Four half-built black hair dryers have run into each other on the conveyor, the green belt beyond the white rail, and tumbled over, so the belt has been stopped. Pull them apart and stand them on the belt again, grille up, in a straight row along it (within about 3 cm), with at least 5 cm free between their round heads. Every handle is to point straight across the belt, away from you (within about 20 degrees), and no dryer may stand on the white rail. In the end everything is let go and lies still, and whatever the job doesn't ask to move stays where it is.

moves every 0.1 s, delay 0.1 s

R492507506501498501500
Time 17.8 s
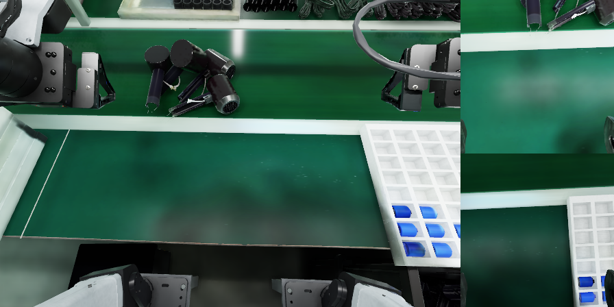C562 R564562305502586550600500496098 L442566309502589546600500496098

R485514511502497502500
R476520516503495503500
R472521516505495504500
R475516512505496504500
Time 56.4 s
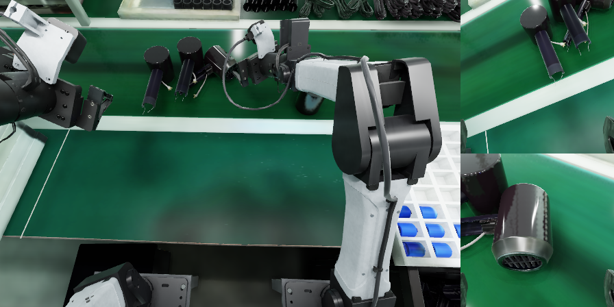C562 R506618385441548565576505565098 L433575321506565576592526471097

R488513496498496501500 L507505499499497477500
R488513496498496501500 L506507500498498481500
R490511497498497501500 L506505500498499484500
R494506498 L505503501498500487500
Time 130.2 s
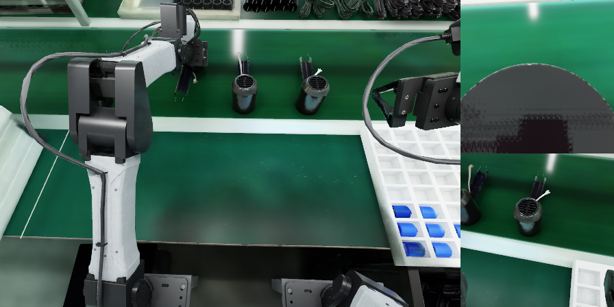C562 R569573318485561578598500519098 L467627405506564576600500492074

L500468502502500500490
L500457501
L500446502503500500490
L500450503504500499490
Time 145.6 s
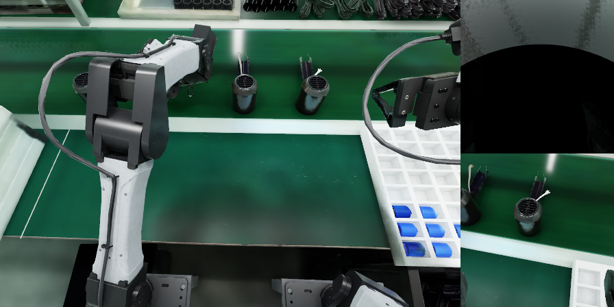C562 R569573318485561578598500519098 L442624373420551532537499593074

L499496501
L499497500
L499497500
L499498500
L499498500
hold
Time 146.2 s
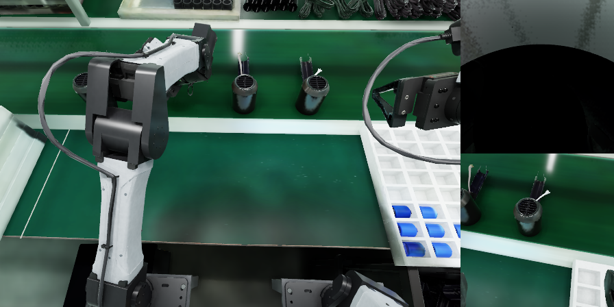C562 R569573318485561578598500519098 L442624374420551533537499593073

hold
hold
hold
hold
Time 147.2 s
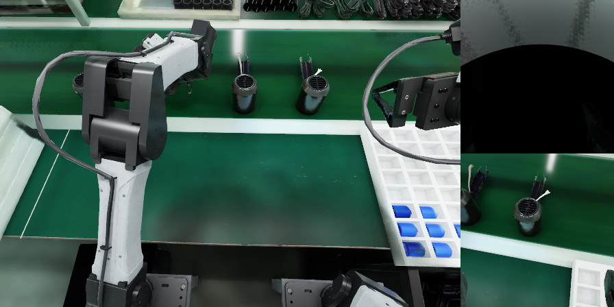C562 R569573318485561578598500519098 L442620374421550536543504590073

L502514493477518504490
L502517493475519504490
L503518493474519504490
L504516494475520504490
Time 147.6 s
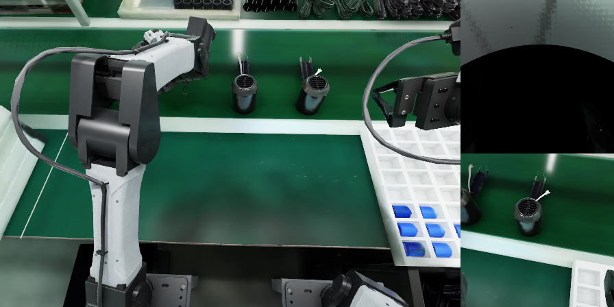C562 R569573318485561578598500519098 L442620373424552539556524579073

L505516494476520504490
L505515494476520503490
L504516494476520503490
L504516495476520503490
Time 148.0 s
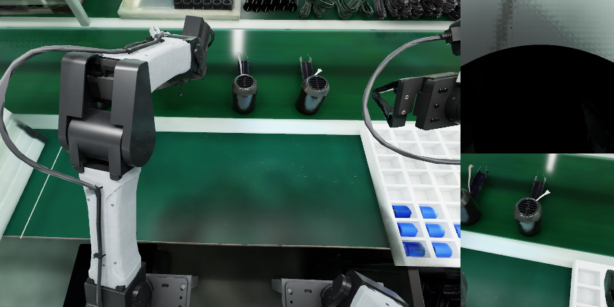C562 R569573318485561578598500519098 L442620373428556541567542561073

L505516495477521503490
L506517494477521503490
L506516494477521503490
L507516494477521502490
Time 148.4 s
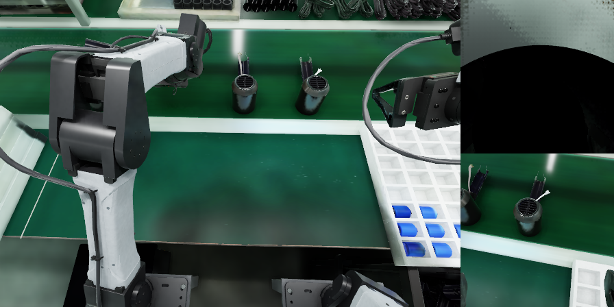C562 R569573318485561578598500519098 L443620372432561542574556537073

L506516494476520502490
L507516492476520502490
L507515495478520502490
L509511498479521501490
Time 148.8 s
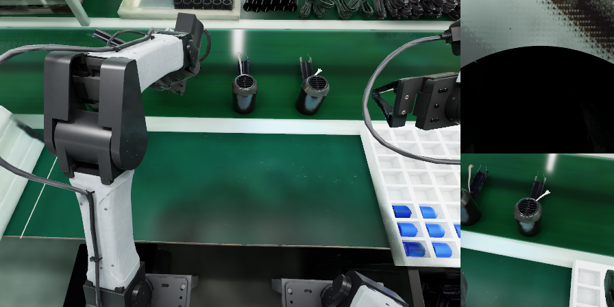C562 R569573318485561578598500519098 L443622370436566539575566509073

L509509498479521501490
L509506500480520501490
L509505502481520500490
L510507501481520500490
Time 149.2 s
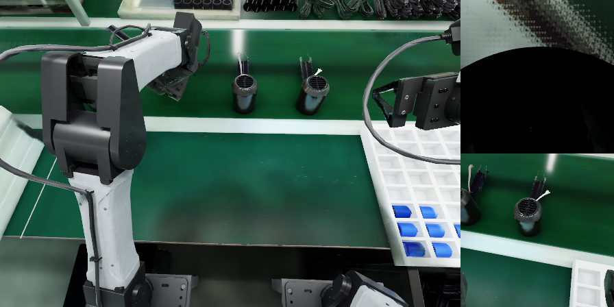C562 R569573318485561578598500519098 L444622368440571535570569481073

L510511500481520500490
L510515499480520501490
L510516499479520501490
L509519500478520501490
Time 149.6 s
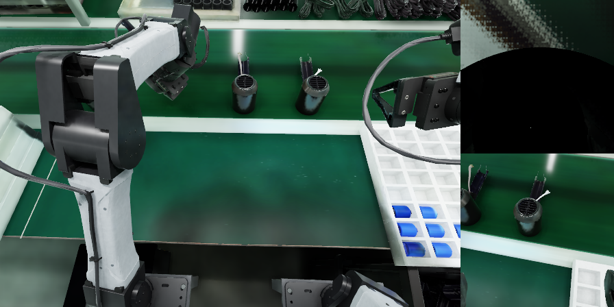C562 R569573318485561578598500519098 L445619367442575533561566456073

L509524500478520500490
L509531500477520500490
L508538498475519501490
L508541498474519501490
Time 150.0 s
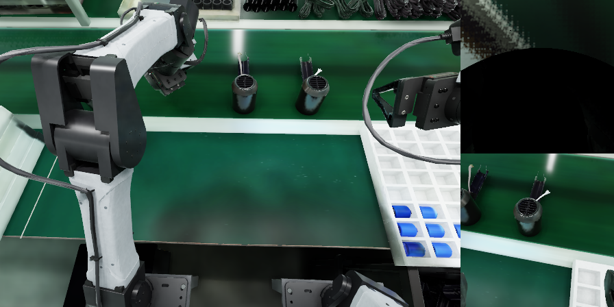C562 R569573318485561578598500519098 L445617367444578530547559435073

L508541499475519501490
L508540500476519501490
L507540500475519500490
L507542499477518500490
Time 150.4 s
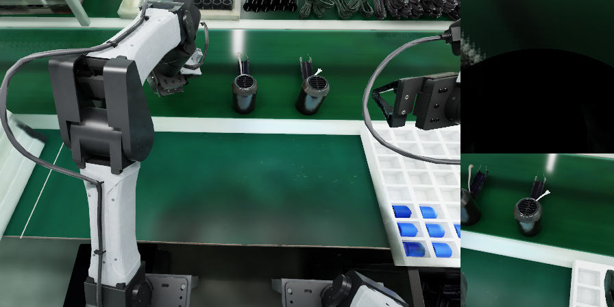C562 R569573318485561578598500519098 L445620367444580523531546417073

L507544499480515499490
L507543498483512498490
L507541497486508497490
L506540497488505497490
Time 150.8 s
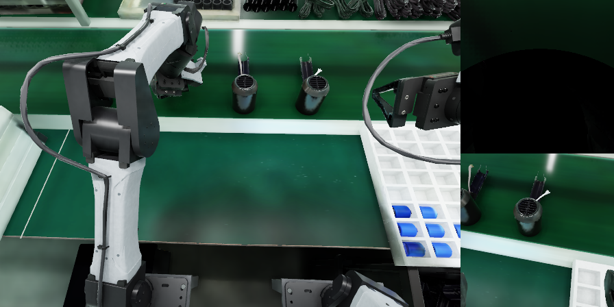C562 R569573318485561578598500519098 L445623367444580521518536408073

L506540496489504496490
L506542497490503496490
L506540496491502496490
L506538495492501496490
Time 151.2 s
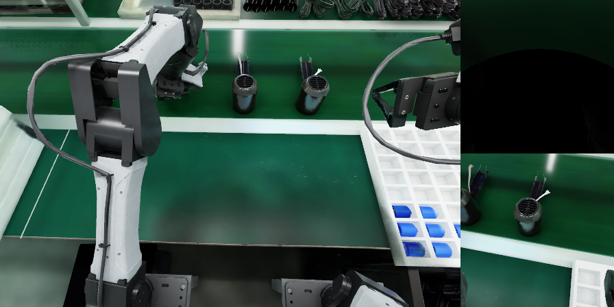C562 R569573318485561578598500519098 L445626367444581519514532406073

L506535495493500496490
L506533495493500495490
L506534495493500495490
L506534495493500495490
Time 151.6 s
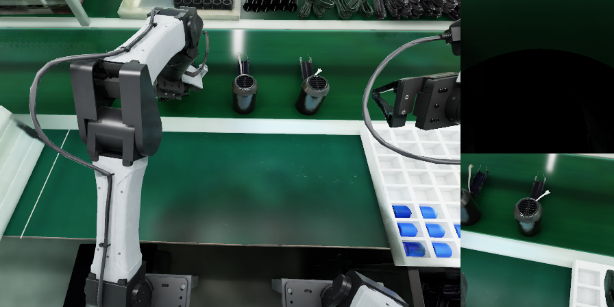C562 R569573318485561578598500519098 L446627367445581518514531406073

L506530496494500496490
L504520497496500497490
L503508499
hold
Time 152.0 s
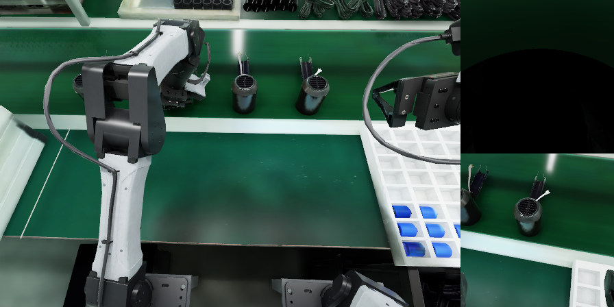C562 R569573318485561578598500519098 L447634366447584513515525404073

hold
hold
L501499501501500500525
L500499501501500500525
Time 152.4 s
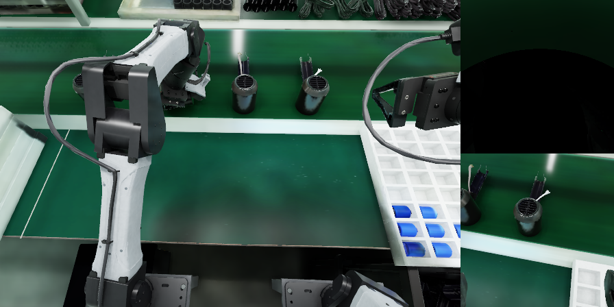C562 R569573318485561578598500519098 L447634366447584514515525404076

L500499500501500500521
hold
L508488499501501500500
L517477500502502500500
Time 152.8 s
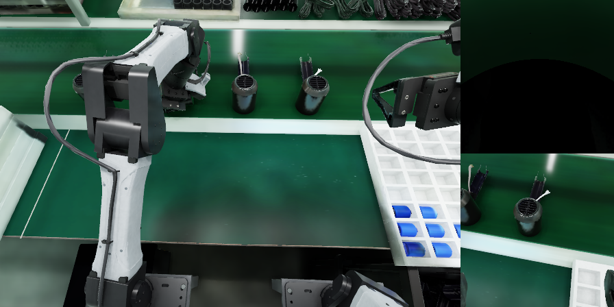C562 R569573318485561578598500519098 L447634367447584515515526405097

L522468499503501499500
L525461500505501499500
L528459499506502495500
L528456498506502491500
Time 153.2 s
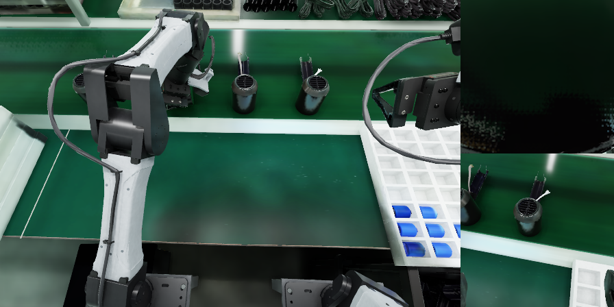C562 R569573318485561578598500519098 L452628365448584514514525404097

L520459498507504484500
L515464500508505479500
L499478494504506476500
L482494488499506476500
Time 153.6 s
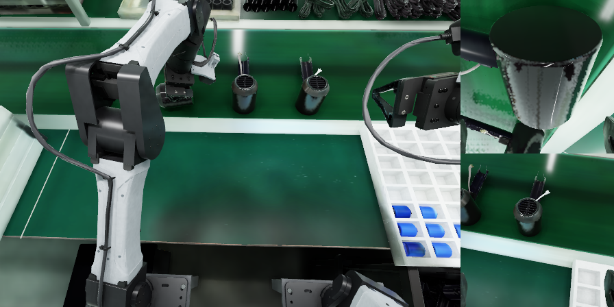C562 R569573318485561578598500519098 L457617366464590524516531406097

L475503486497507475500
L481501488498510475500
L493495491501513473500
L500490494503514473500
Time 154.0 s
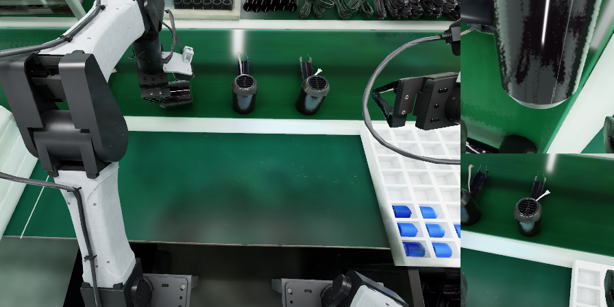C562 R569573318485561578598500519098 L444619363486597522521525405097

L501489494504514472500
L501490494505513473500
L505491495504511480500
L507490496504511481500
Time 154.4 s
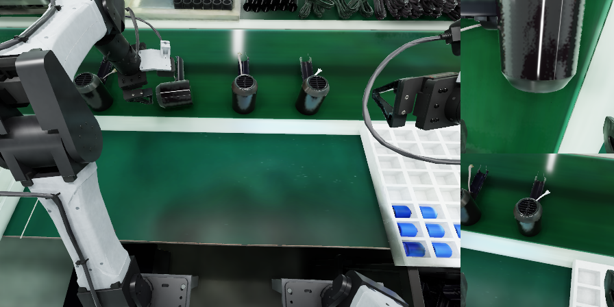C562 R569573318485561578598500519098 L440619362511596525520523405097

L507489496505510482500
L505490496504509481500
L504491496503507486500
L505492497503507487500
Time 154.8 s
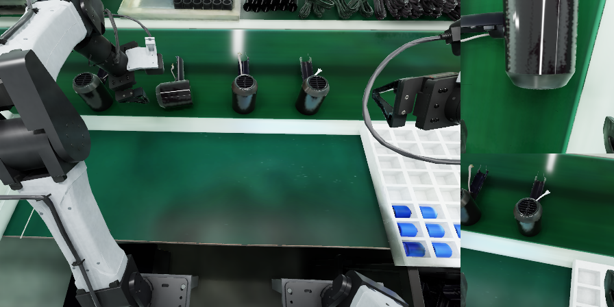C562 R569573318485561578598500519098 L438617362527592528518524405097

L505493498503507486500
L502493498503507484500
L500495500503506485500
L503500501502506489500
